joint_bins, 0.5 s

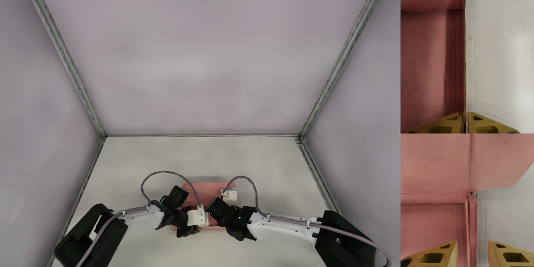R joints 54 94 51 -23 31 46, 273 -75 63, 61 -1 -79, 1 -100 2, 20. L joints -35 96 42 -10 31 46, 224 40 30, 0 -64 -77, -100 -1 1, 1. Camera -73 42 861, 70 -2 -71, -1 -100 1

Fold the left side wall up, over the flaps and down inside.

129 131 119 140 128 129 56 128 128 128 127 129 128 0
